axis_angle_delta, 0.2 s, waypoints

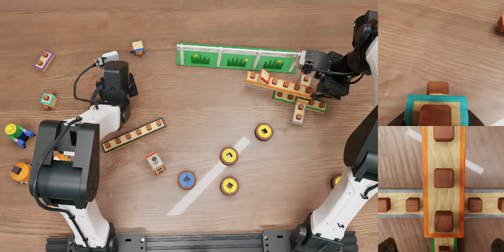R 403 -315 120, 7 25 -96, 95 -31 -1, 58. L 476 243 48, 74 19 -64, 26 -97 1, 31. Camera 20 38 903, 33 -1 -94, -2 -100 0

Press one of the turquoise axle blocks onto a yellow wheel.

right position: 0.0 0.0 0.0; rotation: 0.67 -0.21 0.71 0.1; gripper: 5.8
left position: 0.0 -4.3 2.1; rotation: -0.92 0.23 -0.31 8.9; gripper: 0.0
